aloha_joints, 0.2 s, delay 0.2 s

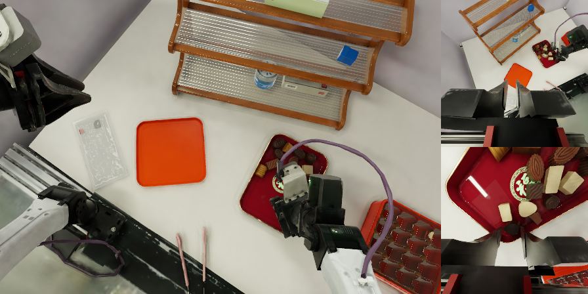R joints 30 96 53 -28 -10 -27, 272 -143 27, 21 31 -93, 83 -56 0, 44. L joints 15 54 88 -71 36 24, 207 283 372, 80 -36 -48, -40 -92 1, 20. Camera 150 -1 762, 24 14 -96, 53 -85 1
[0.265, 0.941, 1.535, -1.245, 0.633, 0.418, 0.24, 0.517, 1.676, 0.921, -0.483, -0.170, -0.464, 0.51]

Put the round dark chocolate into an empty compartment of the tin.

[0.265, 0.941, 1.535, -1.245, 0.633, 0.418, 0.23, 0.515, 1.685, 0.932, -0.494, -0.172, -0.466, 0.36]
